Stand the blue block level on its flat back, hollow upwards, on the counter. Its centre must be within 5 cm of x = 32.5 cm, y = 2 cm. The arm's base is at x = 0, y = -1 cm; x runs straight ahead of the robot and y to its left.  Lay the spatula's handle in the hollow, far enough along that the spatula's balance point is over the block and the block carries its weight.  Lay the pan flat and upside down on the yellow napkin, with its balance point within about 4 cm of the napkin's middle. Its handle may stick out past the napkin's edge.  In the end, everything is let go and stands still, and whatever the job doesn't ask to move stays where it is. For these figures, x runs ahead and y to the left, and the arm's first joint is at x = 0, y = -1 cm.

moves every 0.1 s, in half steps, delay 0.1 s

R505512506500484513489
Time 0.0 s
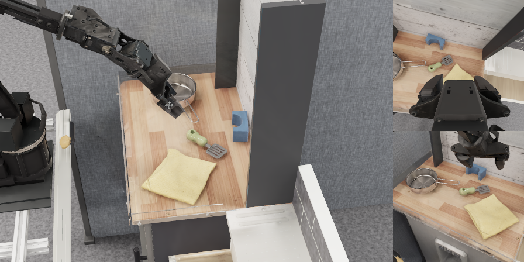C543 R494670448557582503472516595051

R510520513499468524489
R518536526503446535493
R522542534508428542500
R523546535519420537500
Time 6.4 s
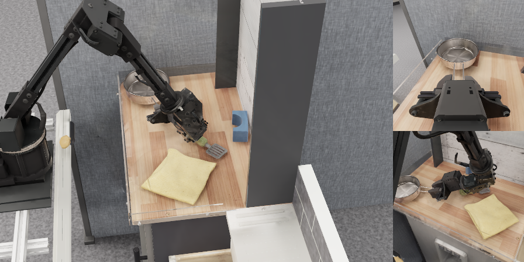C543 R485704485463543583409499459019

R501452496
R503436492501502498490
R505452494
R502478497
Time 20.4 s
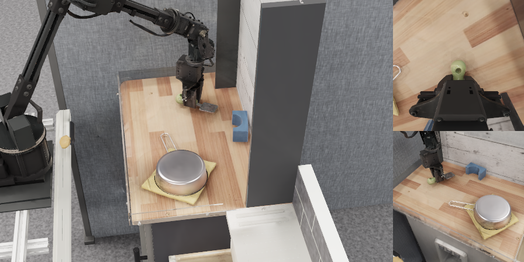C543 R501709492495599487463486408018

R496504502
R497504498
hold
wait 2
R500502500500502500515
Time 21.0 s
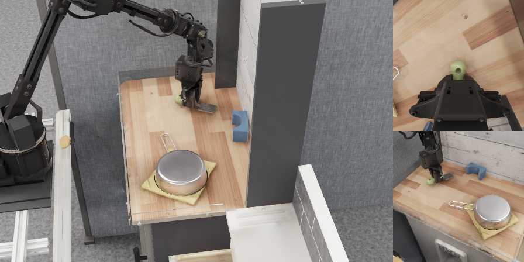C543 R500709492495599487464486408018

R498502499500502500515
R498502499500500500511
hold
hold
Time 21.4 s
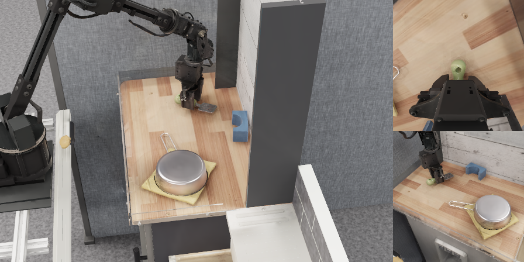C543 R500709492495599487464486408031

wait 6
R507478498501500498500
R515456497502498497500
R532442482507488485500
R549436469511478473500
R575438442511466456500
R590450423508456443500
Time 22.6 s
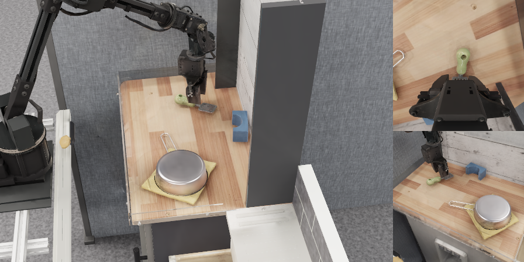C543 R506703489508599491476493403031

R570470432505466454500
R546482450502478468500
R525488474498490483500
R513486487500500493500
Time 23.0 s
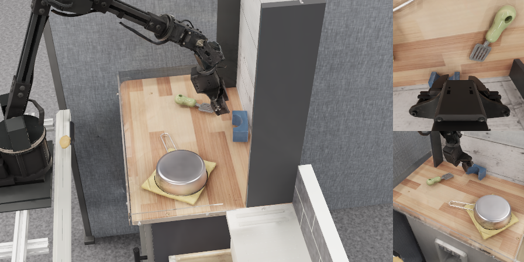C543 R517700479534594500499500400031

R509482495
R509482495
R508484493
R508484493
R506488495
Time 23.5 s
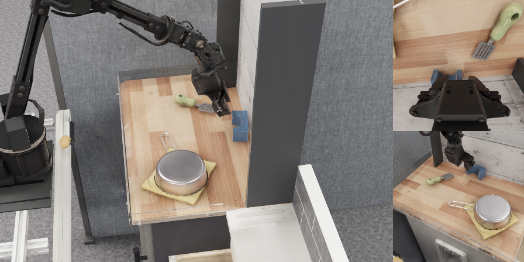C543 R518699478536593499499500400031

R504494498
R503494500
R502496501
R503496500
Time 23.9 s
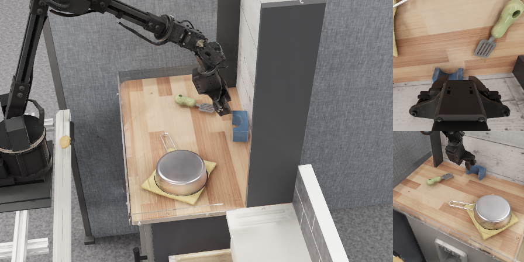C543 R518699478536593500499500400031

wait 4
R509514502
R516526502500502500500
R520536503
R519550502
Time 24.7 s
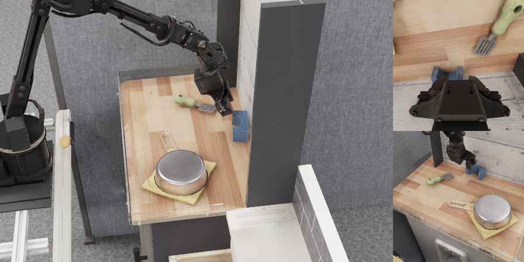C543 R520700478537593500499500400031

R514542501
R510532500
R507516500501502498494
R506508499500502500494
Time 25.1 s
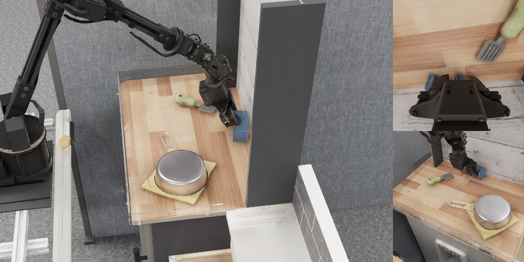C543 R522707478537593500499500400031

R504504501500500500487
R504504501500500500487
R500506500500500500487
R502504501500500500490
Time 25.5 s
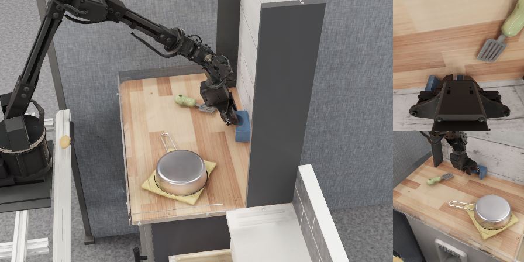C543 R522707478537593500499501400017

R502504501500500500494
R502504501500500500494
R500486500500500500494
R499470502500500500504
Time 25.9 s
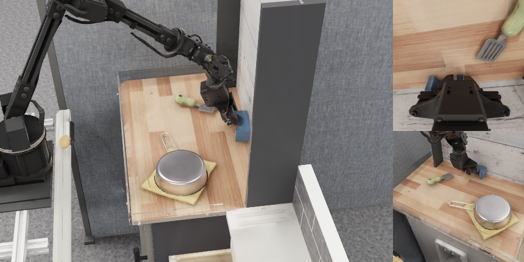C543 R522707478537593500499501400016

R499450502
R500438500
R503450502
R502474501
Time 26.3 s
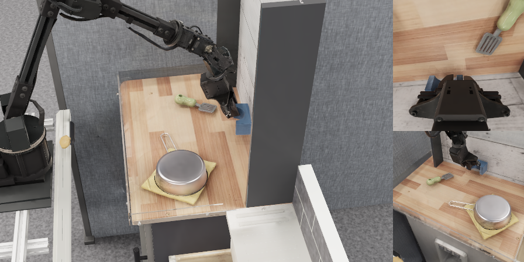C543 R522701478537593499499499400016

R502488501
R502490501
R500488500
R500488500
R500490500
R502494501
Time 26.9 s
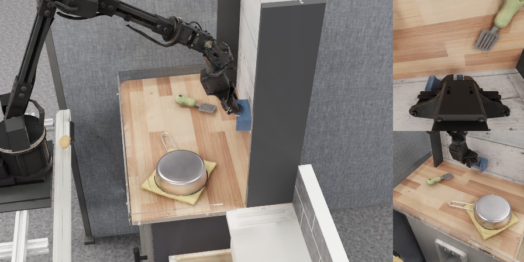C543 R522699478537593499498500400016

hold
hold
hold
R492508494511516511500
R489514489521534521500
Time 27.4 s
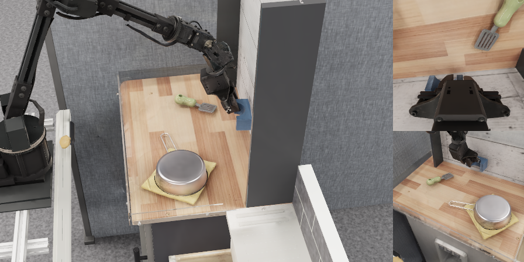C543 R522699478536593500496502400016

R480516480533552536500
R475516480546564545500
R472514481551568555500
R473512482553566559500
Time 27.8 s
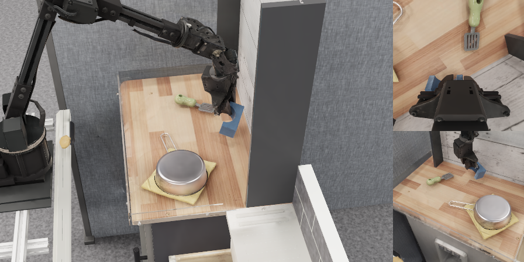C543 R518699476515597518458522412016

R477510485556560561500
R477508485559556561500
R481504483562552563500
R481502483565548563500
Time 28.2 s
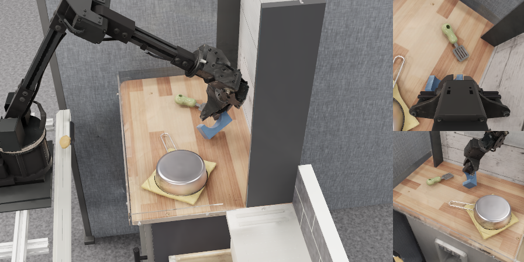C543 R513698475491582556417525450016

R483506482563542559500
R481512483560534556500
R485528486542520537500
R495542491525510520500
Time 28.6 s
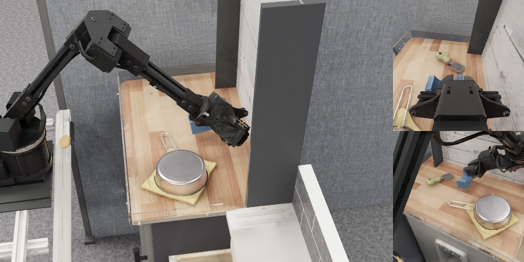C543 R512696472487546588402507482016

R495542496510506510500
R494538501502502507500
R496524502
R494516501
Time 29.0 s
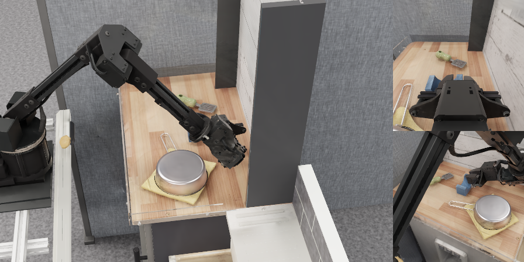C543 R511701471487538591401501486016

R494512501
R496512502
R496512502
R494512501
R496510502
R496508502
R497508500
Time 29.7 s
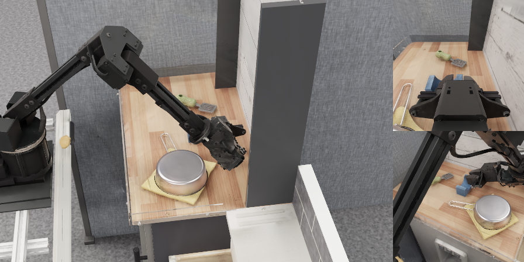C543 R511702471488538592401500487016

R497506500
R499504502
hold
hold
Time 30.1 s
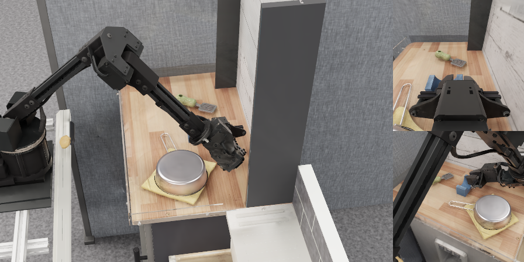C543 R511702471488537592401500487016

hold
R499502502500500500516
R499502502500500500516
R500498500500500500511
R503492500
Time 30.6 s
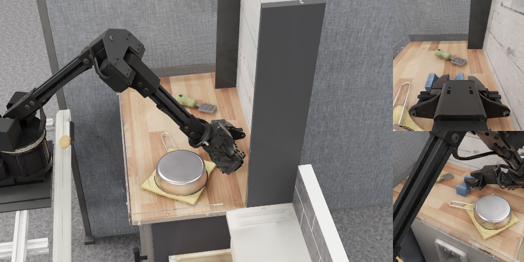C543 R511703471488537592401499488030

R503494500
R500494500
R500496500
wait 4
R494482505499498502500
R487466510498494503500
R483460519487486497500
R479464527475480493500
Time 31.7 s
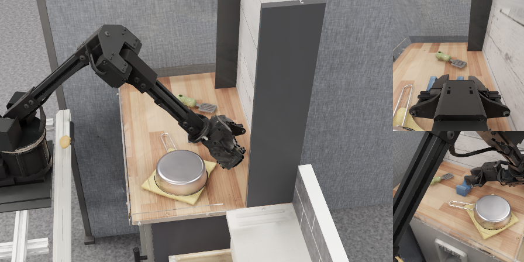C543 R510700471487539591401500486030

R467480546457464484511
R459496557441452478511
R454502563436442468507
R456502564436438461500
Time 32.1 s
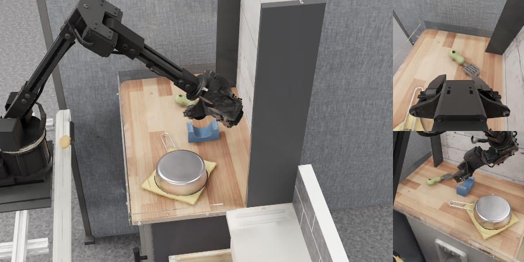C543 R504698478471569567409501459041

R461498561443436456500
R462496559447434451500
R468494558455436450500
R471494558464438452500
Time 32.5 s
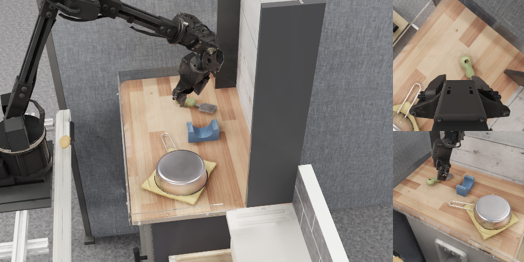C543 R497699488480596519436501423041

R477502546477454465500
R482510534487470477500
R490510513495486491500
R495504504
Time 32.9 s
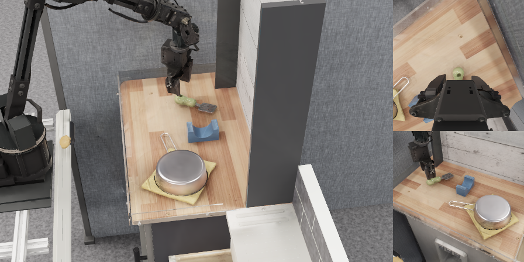C543 R494700495499600500460500408041

hold
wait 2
R496516499499502502500
R494534498
R496546499499502502500
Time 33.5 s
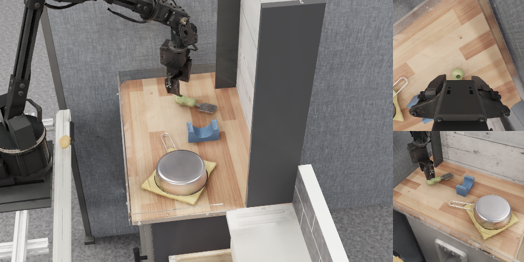C543 R494701496501600501461501408041

R494552501499504504500
R493544500
R493534500
R494520501499500502494
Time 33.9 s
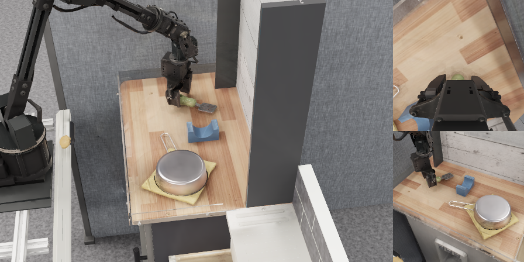C543 R494708495500600500460500408041

R494512501499500502494
R496506499499500502487
R496506499499500502487
R496506499499500502487
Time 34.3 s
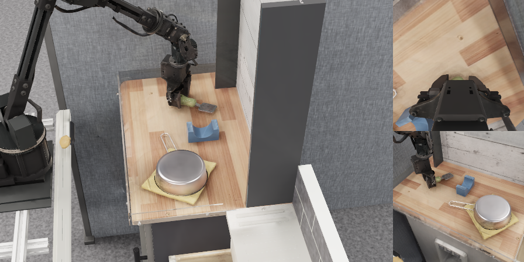C543 R494709496500600500460500408029

R497504500500500500487
R497504500500500500487
R497504500500500500494
R497504500500500500494
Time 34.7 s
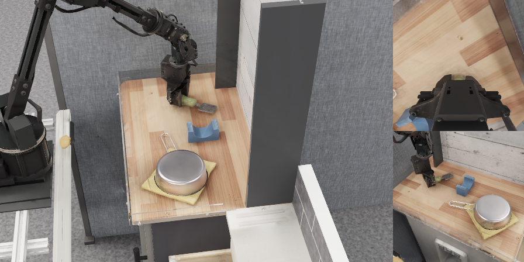C543 R494709496500600500459500409022

R503484500500500500494
R508466496501502498504
R509446495
R511432496500500497500
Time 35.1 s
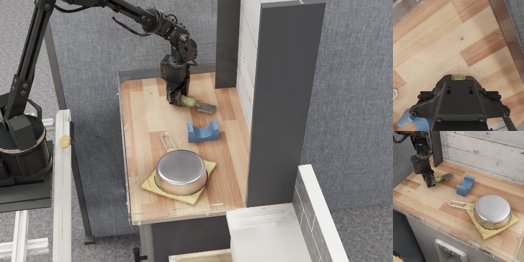C543 R493708495499600500459499409022

R508450499
R512472501
R510484500
R510486500
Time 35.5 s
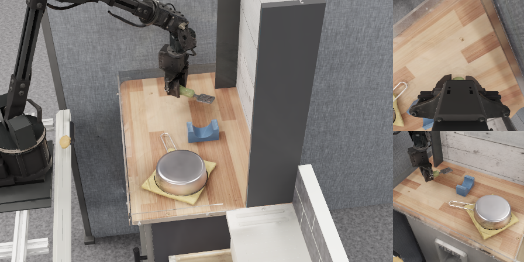C543 R493703495499600500460499409022

R508486499
R508486499
R508490499
R507492498
R504496498
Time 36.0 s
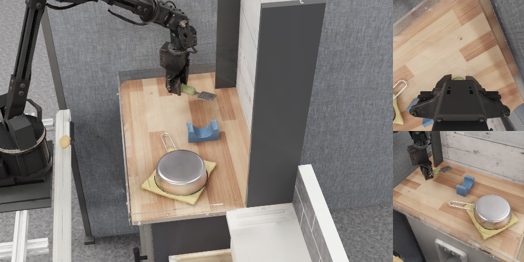C543 R494702496500600500460500409022

hold
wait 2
R508496486500520500500
R517494475500540500500
R526488460500568500500
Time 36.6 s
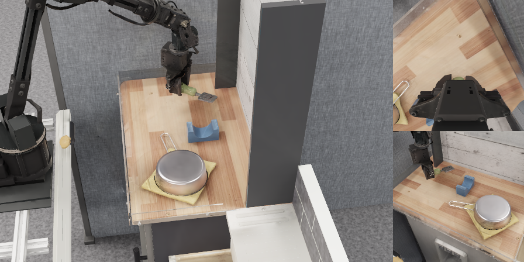C543 R495701494500600500451500413022

R531486450502586501500
R535486444502590501500
R535488441503590500500
R525512448500570500500
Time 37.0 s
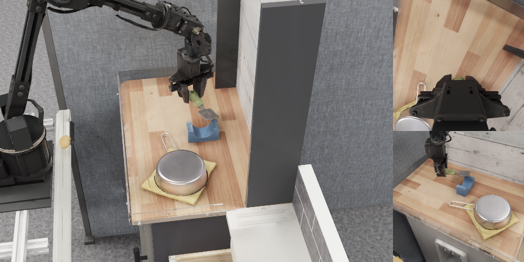C543 R501698484500600499410500456022

R514534455499550502500
R505546474500528503500
R501554483500512503500
R493550487498502506500
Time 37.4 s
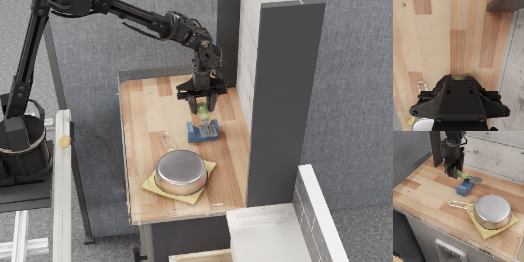C543 R505701477502600500401502485022

R490538493
R494524495
R492516497
R494514498
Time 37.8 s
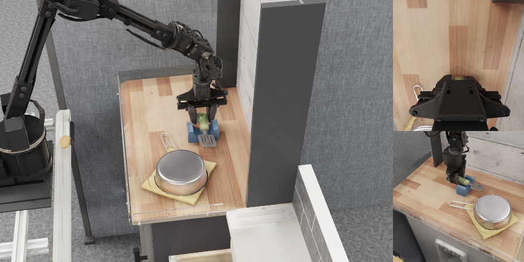C543 R505705476501600499401501486022

R494514498
R494512498
R493512500
R496510499
R498506499
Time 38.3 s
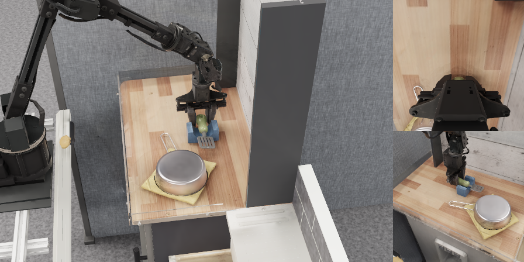C543 R505706476500600499401500486022

hold
hold
hold
R500500500500500500514
R500500500500500500513
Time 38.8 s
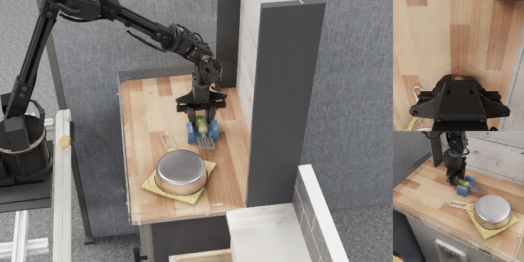C543 R505707476500600499401500486024

R500500500500500500509
R499500502
hold
hold
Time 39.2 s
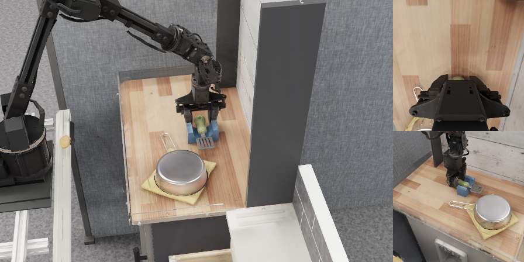C543 R504707476500600499401500486034

R501480508
R503464515502500497500
R503446515501496496500
R502432514
R497416513
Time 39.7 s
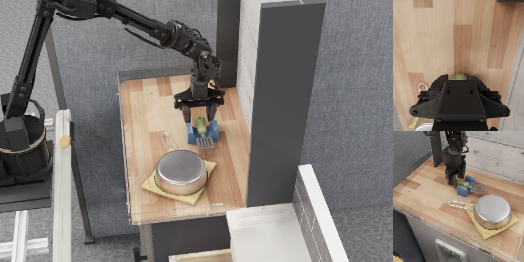C543 R504703476498600499401498486034

R493406512
R494416511499498494500
R495432509
R495460509
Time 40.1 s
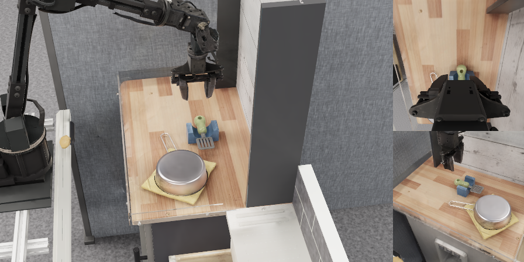C543 R502689477499600499401499487034

R498478509
R500488510
R500488510
R500490507
R500490507
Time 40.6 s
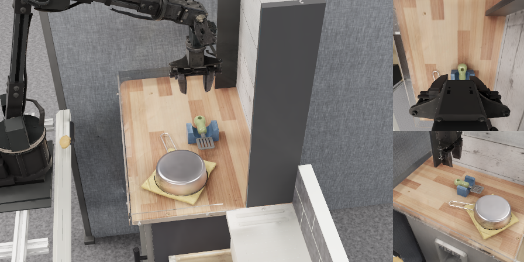C543 R502686477499600499401499487034

R501490506
R500494503
hold
hold
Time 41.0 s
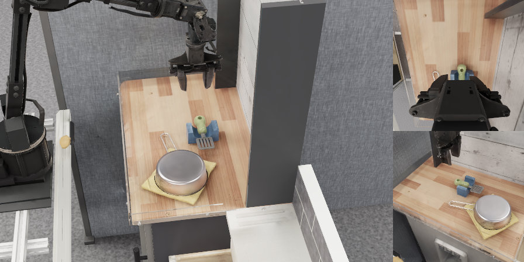C543 R502685478500600500401500486034

hold
hold
hold
hold
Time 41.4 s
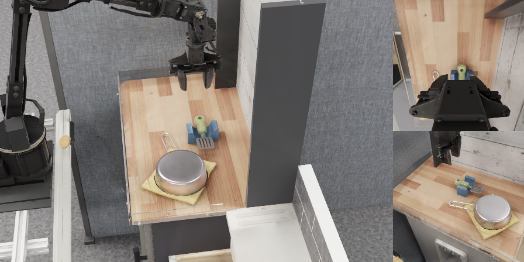C543 R502685478500600500401500486034

hold
hold
hold
hold
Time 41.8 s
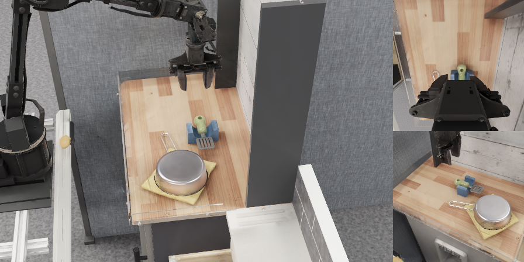C543 R502685478500600500401500486034

hold
hold
hold
hold
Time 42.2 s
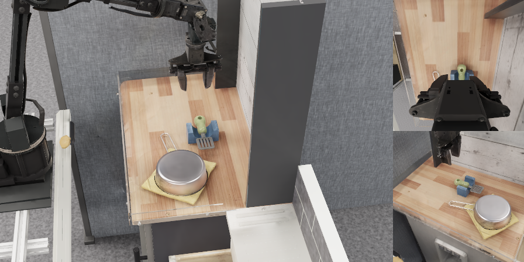C543 R502685478500600500401500486034

done
